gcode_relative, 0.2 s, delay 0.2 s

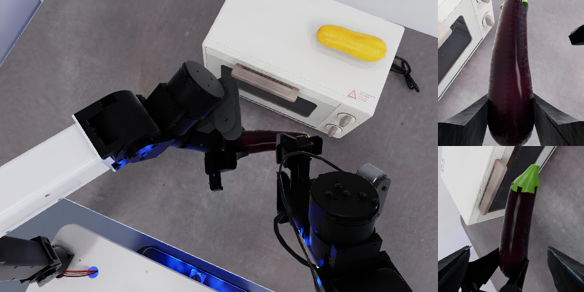R 356 -49 281, 60 47 -65, -54 -37 -76, 75. L 365 22 231, 30 -58 -76, -88 -47 1, 40. Camera 231 1 759, 21 10 -97, 40 -92 -1

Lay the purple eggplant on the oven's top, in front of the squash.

T1 G91 G1 X0.3 Y0.0 Z0.6 A0.0 B0.0 C0.0 S75.4
T2 G91 G1 X-0.1 Y-0.4 Z0.2 A0.1 B0.0 C-0.1 S22.2
